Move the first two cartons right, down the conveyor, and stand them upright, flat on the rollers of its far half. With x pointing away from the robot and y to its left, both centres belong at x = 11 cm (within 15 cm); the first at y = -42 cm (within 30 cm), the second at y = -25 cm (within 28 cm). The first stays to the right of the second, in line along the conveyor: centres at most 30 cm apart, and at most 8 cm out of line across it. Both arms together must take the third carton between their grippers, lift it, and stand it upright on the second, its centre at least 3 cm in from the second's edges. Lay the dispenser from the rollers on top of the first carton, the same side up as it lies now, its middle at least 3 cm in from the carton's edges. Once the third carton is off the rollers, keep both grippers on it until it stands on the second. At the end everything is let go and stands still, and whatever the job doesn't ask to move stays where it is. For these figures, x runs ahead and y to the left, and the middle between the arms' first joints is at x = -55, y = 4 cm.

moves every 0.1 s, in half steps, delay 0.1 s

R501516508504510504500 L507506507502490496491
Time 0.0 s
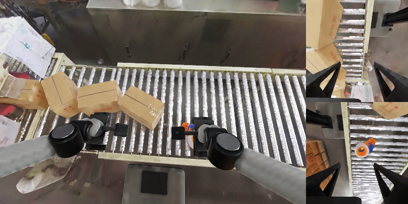C567 R539652275501600500506500600089e589566218 L447653281499600499493499400089e389565232

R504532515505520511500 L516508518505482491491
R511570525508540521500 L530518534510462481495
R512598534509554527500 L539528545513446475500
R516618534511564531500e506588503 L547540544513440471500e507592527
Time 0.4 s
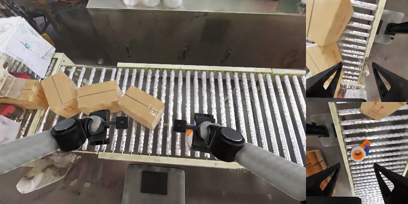C567 R539659282491599509525493597089e590572218 L449654287506600506514505401080e389572234

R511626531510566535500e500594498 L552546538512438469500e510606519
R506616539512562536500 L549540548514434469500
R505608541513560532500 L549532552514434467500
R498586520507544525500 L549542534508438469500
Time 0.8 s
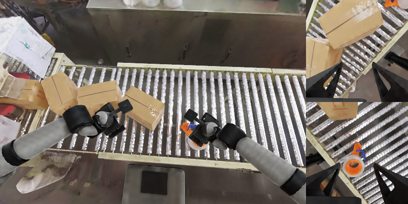C567 R544681292478594527566494575089e590589218 L458660298520595524557509418080e393595236

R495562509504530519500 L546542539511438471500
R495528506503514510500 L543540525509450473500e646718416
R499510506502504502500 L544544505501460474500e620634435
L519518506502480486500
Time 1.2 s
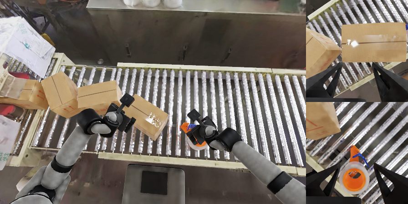C567 R544691295473590534578500562089e589599216 L466667304525589538582501443080e410631226

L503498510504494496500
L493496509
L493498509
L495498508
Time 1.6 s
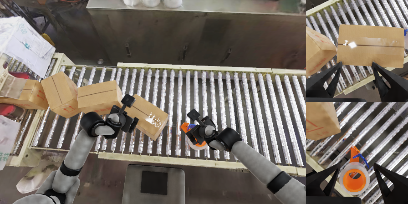C567 R543691295473590534578500562089e588600217 L468669304526588539585498447080e415637223

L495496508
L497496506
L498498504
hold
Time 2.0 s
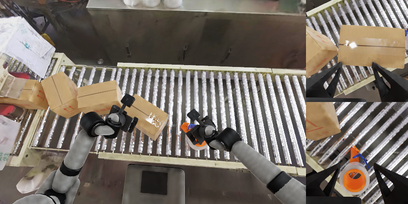C567 R543691295473590534578500562089e588600217 L468668305526588540585499448080e415637223

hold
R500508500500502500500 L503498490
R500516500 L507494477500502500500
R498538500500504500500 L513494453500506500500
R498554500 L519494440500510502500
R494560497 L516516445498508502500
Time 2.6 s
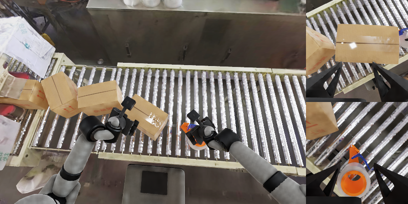C567 R544696295474590534579499561089e587603217 L469667300527587541584499446080e416638220

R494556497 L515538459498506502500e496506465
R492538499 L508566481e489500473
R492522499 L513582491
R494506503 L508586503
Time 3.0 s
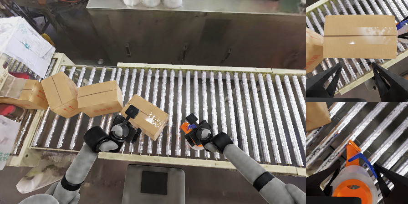C567 R544705295475590535580499560089e584609217 L472674295528587541582500443080e414639214

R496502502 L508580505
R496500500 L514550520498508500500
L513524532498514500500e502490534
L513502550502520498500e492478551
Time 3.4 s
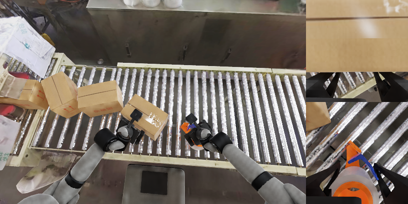C567 R544706295475590535580499560089e584610217 L473689296528589537580499441080e412636217

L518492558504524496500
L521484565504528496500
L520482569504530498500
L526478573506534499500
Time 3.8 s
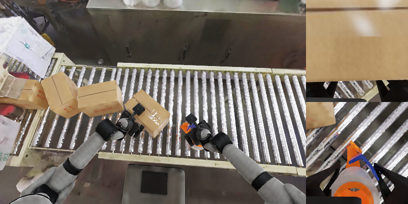C567 R544706295474590535580499560089e584610217 L474691305534589529569497428080e410630228

L531476578508534497500
L537474579508534497500
L546472578508534497500
L556472573508534497500
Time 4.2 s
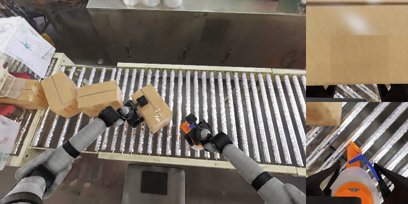C567 R543706295474590535580500561089e584610217 L476692316539590521552497414080e411620241

L565470570511534495500
L573470565511532495500
L580470559511532495500
L586470554515532496500
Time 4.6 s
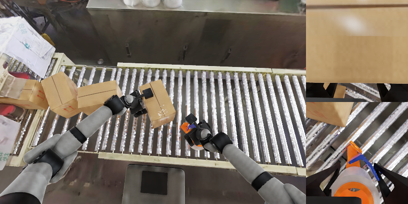C567 R543706295474590535580500561089e584610217 L482692328542590515534500406080e419614252

L593470547515532496500
L598472539515532494500
L603472536517530494500
L606472528519528494500
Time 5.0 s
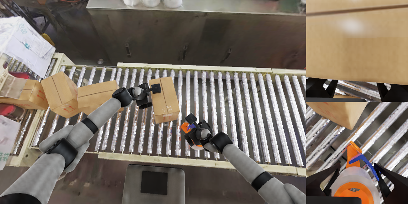C567 R543706295474590535580500561089e584610217 L491692337542589515515509402080e430612258

L610472522519526492500
L613472517521522490500
L615472513521520490500
L616474507523518491500
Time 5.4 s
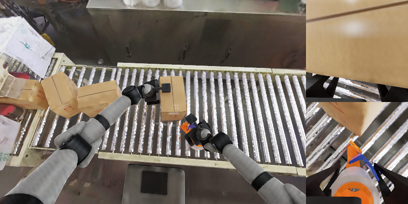C567 R543706295474590535580500561089e584610217 L503691342544588519501520402080e440611261

L617474501523516491500
L615474497521514490500
L616478491519512490500
L616478485517508488500
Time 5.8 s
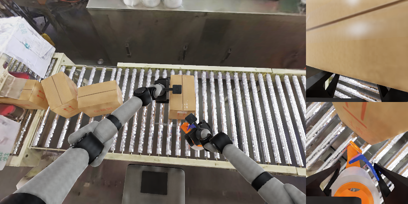C567 R543706295474590535580500561089e584610217 L516690345545585528494535406080e449611262

L617480481518506486500
L613480477516504486500
L612480474514502485500
L610480472512500485500
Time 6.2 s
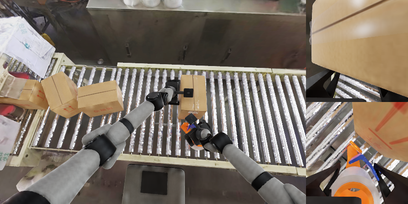C567 R543706295474590535580500561089e584610217 L530689344547579538495546411080e458612261

L610478472510500485500
L610478470508498483500
L610476470508498481500
L600474471506500481500
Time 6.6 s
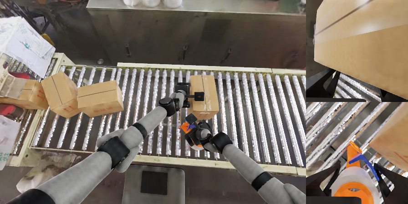C567 R543706295474590535580500561089e584610217 L543689342549574546501552415080e468613259

L590472472504500482500
L555472480502502486500
L528474483501504490500
L505476492503504494500
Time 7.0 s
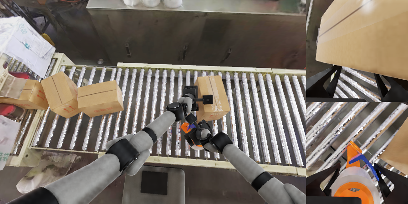C567 R543706295474590535580500561089e584610217 L552689337553570547506553415080e473613257

L492480503e464524494
L493486505e478518496
hold
L501508492
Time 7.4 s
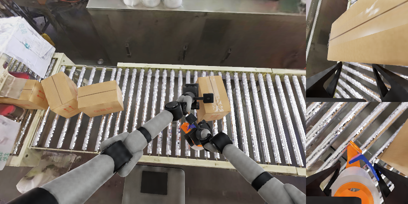C567 R543706295474590535580500561089e584610217 L552683338556567549507555417080e469615257

L503506492
L503504492
L501504494
L500502496
hold
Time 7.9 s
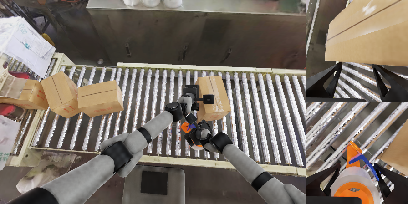C567 R543706295474590535580500561089e584610217 L552685337556568548506555416080e468616257

hold
hold
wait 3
R500500500500500500460 L498482500500500500490
R500500500500500500460 L496464502500500500490
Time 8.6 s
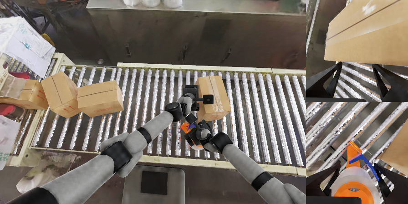C567 R543706295474590535580500561082e584610217 L552684337556568548506554416079e467616257

R500500500500500500460 L490426503500500500494
R500500500500500500460 L483396508
R500488500500500500460 L459392509502500500500
R500478500500500500460 L430410510498498504500
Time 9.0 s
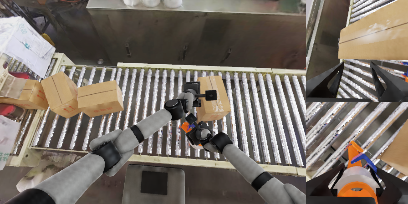C567 R543706295474590535580500561067e584609217 L551669336557568547507553415070e457617258

R500446500 L382452509491494511500
R502418504 L358474508488494513500
R509386511 L340492508487492513500
R513372512 L336498510485492512500
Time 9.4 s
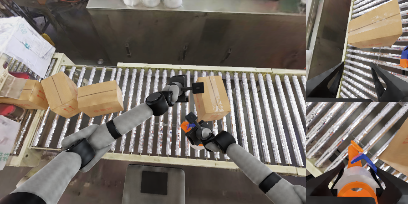C567 R541695294472590534579502561067e587603216 L530659335553574542506546411070e438613259

R515366514 L331498513487490513500
R516368516 L334500511487492511500
R526392537502506496490 L338502508485492510500
R536414558502508496490 L338502510487492511500
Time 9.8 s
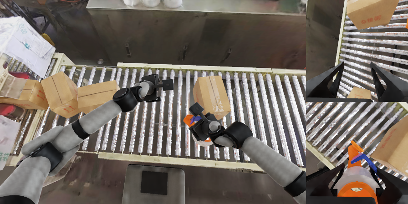C567 R542671296472590534579502561067e591589216 L498661335545582535508535407070e417608255

R548446590502512496490 L342498508487494511500
R544466610500514500490 L340498506487494511500
R541480617502514502490 L340498506487492513500
R539480619502514502490 L340496506487492511500
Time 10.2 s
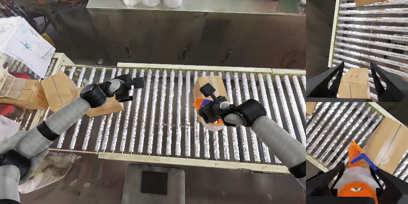C567 R553663313478590536585500553067e589588223 L468662334538589526510524403070e403599249

R536488613502512502490 L342496506487494511500
R532494608504512500490 L332500509487492513500
R520506587504508502490 L338502508485492512500
R512514568502506502490 L344498509485492510500
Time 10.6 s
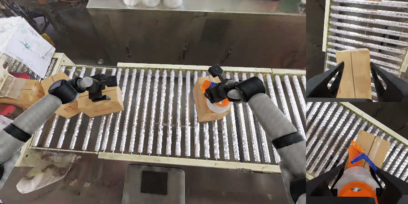C567 R563664333482591538590499544067e581593236 L437664334530594516512513402070e395592244

R501516542 L352502507487492509500
R495514526 L354506508489494511500
R492506515 L367514505489494511500
R495502509 L379516506491494509500
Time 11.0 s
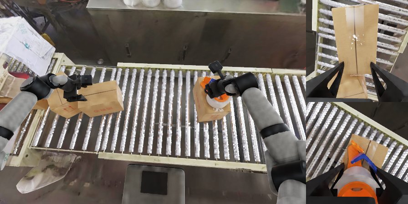C567 R565669339482591538591500542067e575595242 L408666333524597507516503401070e394589243

R497498506 L424510510495498506500
R498498504 L451508509496500504500
R498498504 L481498510
R497496506 L499492512
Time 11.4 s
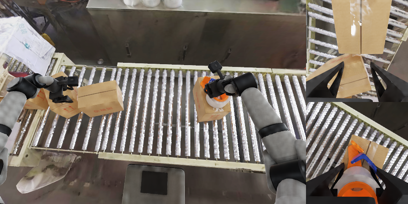C567 R565669340482590539591500543067e575595242 L392670333521598502519498402070e396591246

R497496506 L499492508
R498496504 L499492508
L499492508
L499492508
L499494506
